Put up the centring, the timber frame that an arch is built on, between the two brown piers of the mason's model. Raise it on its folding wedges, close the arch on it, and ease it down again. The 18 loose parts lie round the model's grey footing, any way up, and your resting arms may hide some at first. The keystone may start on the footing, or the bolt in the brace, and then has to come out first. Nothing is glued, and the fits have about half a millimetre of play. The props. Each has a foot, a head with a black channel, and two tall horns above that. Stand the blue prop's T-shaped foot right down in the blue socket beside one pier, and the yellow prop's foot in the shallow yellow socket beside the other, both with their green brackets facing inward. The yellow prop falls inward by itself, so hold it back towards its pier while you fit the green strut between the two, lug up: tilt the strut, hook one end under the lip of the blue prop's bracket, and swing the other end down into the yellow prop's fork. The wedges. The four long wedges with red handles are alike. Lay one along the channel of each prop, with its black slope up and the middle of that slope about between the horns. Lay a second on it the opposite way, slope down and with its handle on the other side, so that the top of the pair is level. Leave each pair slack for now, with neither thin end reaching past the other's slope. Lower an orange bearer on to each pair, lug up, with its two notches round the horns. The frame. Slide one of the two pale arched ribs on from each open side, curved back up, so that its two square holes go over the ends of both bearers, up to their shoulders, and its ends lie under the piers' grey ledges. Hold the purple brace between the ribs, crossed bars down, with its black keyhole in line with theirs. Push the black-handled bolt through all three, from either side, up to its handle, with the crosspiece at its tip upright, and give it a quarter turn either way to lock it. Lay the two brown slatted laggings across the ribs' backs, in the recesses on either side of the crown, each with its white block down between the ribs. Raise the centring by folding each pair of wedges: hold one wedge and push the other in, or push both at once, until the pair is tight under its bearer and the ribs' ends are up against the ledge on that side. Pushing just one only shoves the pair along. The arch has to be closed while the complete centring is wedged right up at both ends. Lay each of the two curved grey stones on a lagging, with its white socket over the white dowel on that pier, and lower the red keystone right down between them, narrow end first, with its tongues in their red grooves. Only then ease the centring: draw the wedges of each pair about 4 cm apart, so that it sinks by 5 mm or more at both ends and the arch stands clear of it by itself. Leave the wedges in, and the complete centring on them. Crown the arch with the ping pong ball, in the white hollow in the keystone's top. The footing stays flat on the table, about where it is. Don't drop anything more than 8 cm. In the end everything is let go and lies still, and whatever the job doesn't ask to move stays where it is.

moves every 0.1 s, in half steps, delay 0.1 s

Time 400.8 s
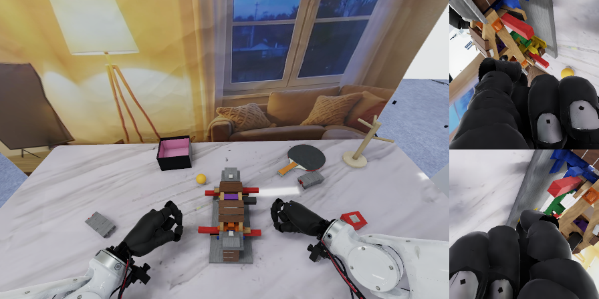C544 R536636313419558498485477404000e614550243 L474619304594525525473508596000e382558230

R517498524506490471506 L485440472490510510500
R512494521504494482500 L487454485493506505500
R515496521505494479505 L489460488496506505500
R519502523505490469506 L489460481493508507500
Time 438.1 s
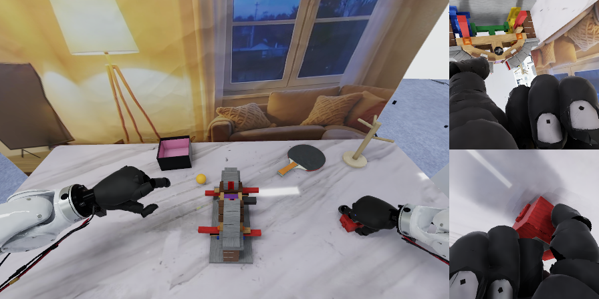C544 R604650318499600500518501402040e617538242 L460605316573568509548440564047e380548234

hold
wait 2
R499500498500500500465
R499500498500500500465
R500500500500500500465
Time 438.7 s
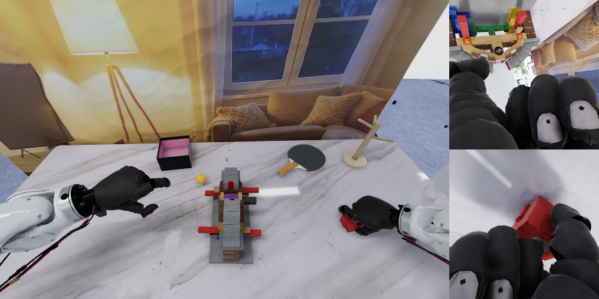C544 R604650318499600500518501402040e617538241 L460605316573568509548440564047e380548234

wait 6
R494474502500496500490
R486448500500494500490
R451430508503482500490
R424428510501472502490
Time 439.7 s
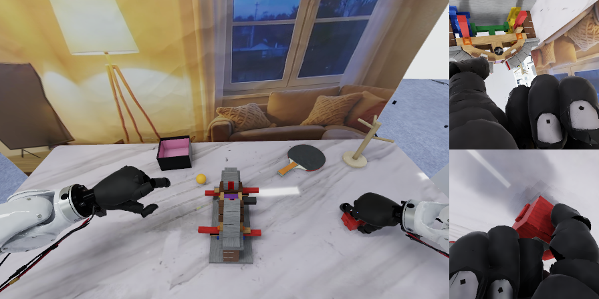C544 R602644317500600500523500403040e619534239 L460605316573568509548440564047e380548234

R406428513501466502490
R405430511501464502490
R415442509501468502490
R428454509503472500490
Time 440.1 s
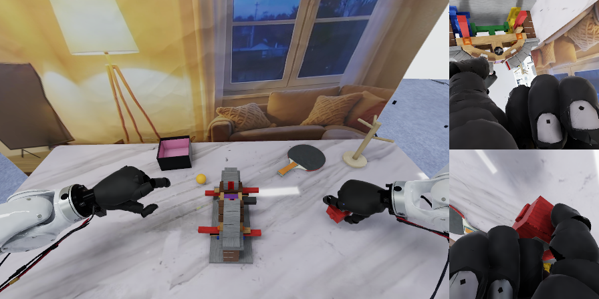C544 R584630318500600499545499411040e619528239 L460605316573568509548440564047e380548234

R434460507501474502490
R457474506501484502490
R456474507501484502490e494498509
R443472503500478500490e492496516
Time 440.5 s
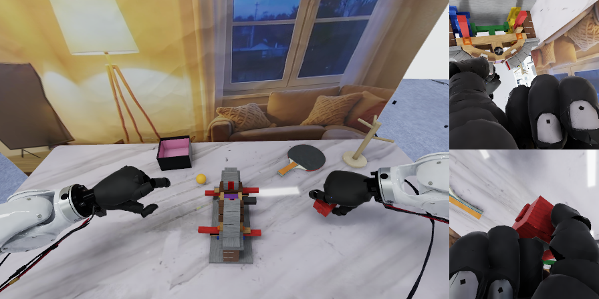C544 R574624320500600500559500419040e617525242 L460605316573568509548440564047e380548234

R429466507501474502490
R429466507500474500490
R430466505500474500490
R433468506501474502490
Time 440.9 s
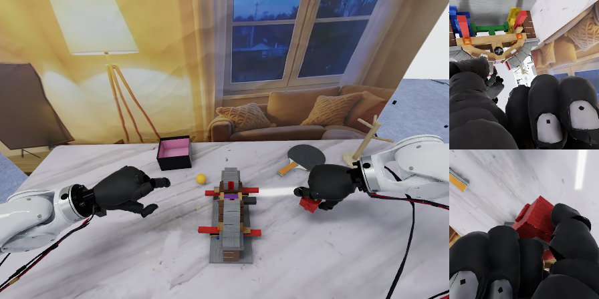C544 R561618320500600499572500430040e614523247 L460605316573568509548440564047e380548234

R433470506500474500490
R433470509500474500490
R434468510503474500490
R435472509502474499490
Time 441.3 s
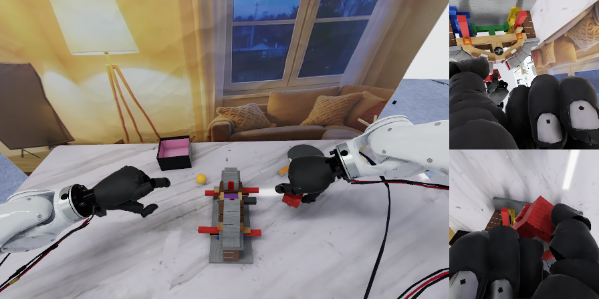C544 R545611321500600499585500447040e606520255 L460605316573568509548440564047e380548234

R434472507500474500490
R434474507501476502490
R436478506500476500490
R433480506500472500490
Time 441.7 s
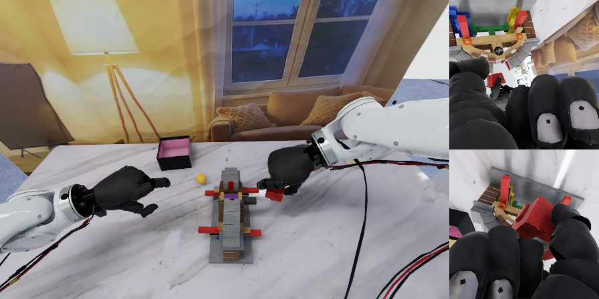C544 R534606322500600499592500462040e599519261 L460605316573568509548440564047e380548234

R434482507500474500490
R434486507500476500490
R434488507500476500490
R439488507500478500490
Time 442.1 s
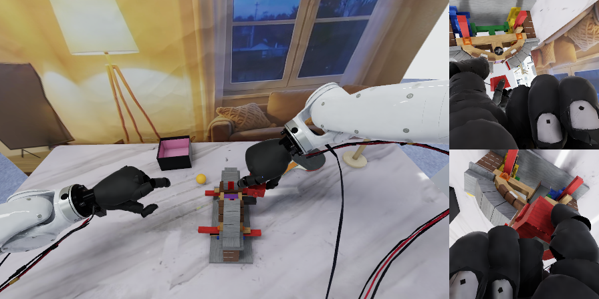C544 R519603323500600499598499482040e588518268 L460605316573568509548440564047e380548234

R465494505501488502490e454488518
R472496502501490502490e457486516
R478500503500488497490
R471498504499488498490
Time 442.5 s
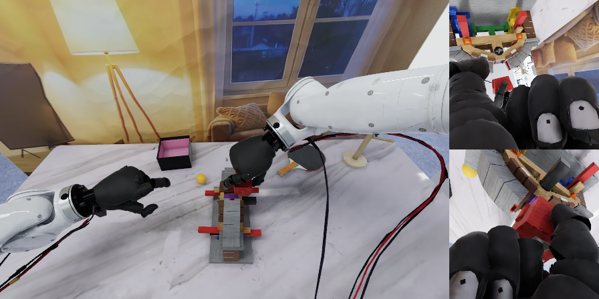C544 R512601324500600499600500492040e579518272 L460605316573568509548440564047e380548234

R475500503500490500490
R480500502500494500490
R487506502e470492506
R491512501500496500490e470492506
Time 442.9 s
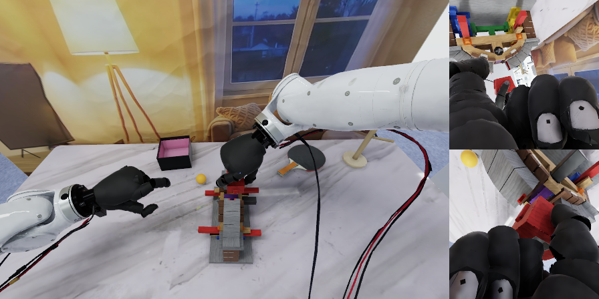C544 R507601324500600499600500497040e573519274 L460605316573568509548440564047e380548234

R501516502
R497514502
R494512499500498500490
R496508501
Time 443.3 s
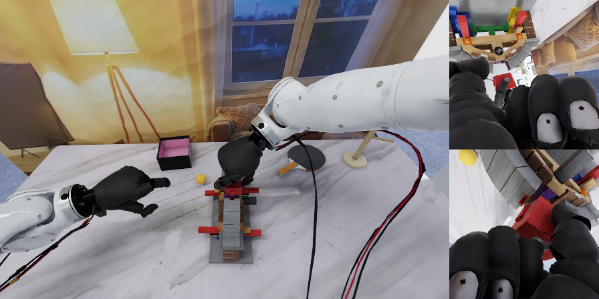C544 R507604324500600499600500499040e570518275 L460605316573568509548440564047e380548234

R498504501e488498501
Re491494501
hold
hold
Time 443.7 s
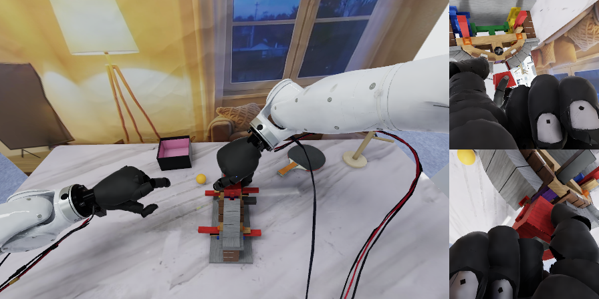C544 R506604325500600499600500499040e568518275 L460605316573568509548440564047e380548234

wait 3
R499498498
R500502500
R502508499
R502512499e485500503
R502514499e482498503
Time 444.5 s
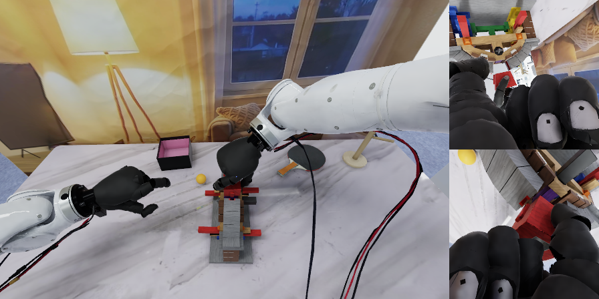C544 R506605324500600499600500499040e568518275 L460605316573568509548440564047e380548234

R504516499
R503516500
R500514500
R500516500500502500490
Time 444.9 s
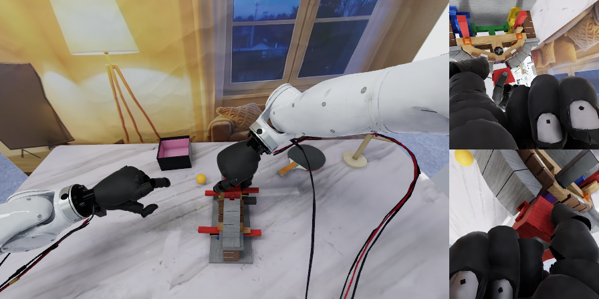C544 R506607324500600499600500499040e566519276 L460605316573568509548440564047e380548234

R502516499499506498490
R502516499
R500516497498502501490
R502516499500502500490
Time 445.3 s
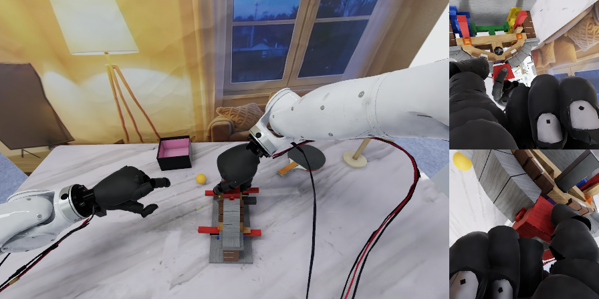C544 R506610325500600499600499497040e565520276 L460605316573568509548440564047e380548234

R502514499e491500501
R502510499e491498501
R503506500
R503506500
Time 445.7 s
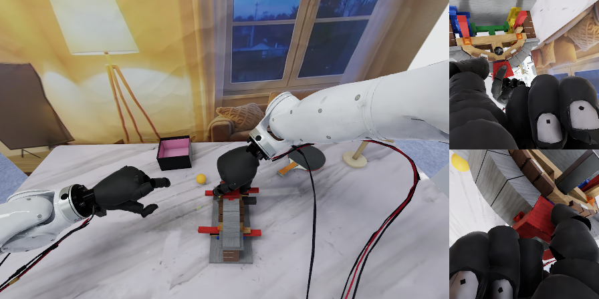C544 R506611324500600499600500496040e565520276 L460605316573568509548440564047e380548234

R503506500
R503506500
R503506500
R503506500
R503506500
R503506500500502500514
R503506500500502500505
R502506499
R502504499
